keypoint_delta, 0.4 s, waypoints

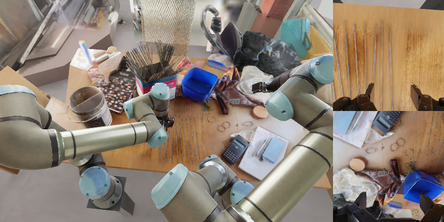R 431 575 500, 4 87 49, -100 0 9, 88. L -10 865 481, 0 100 0, -100 0 4, 61. Camera 997, 2 82 57, 100 -3 0

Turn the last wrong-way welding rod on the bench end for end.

L439420493478500503529498501
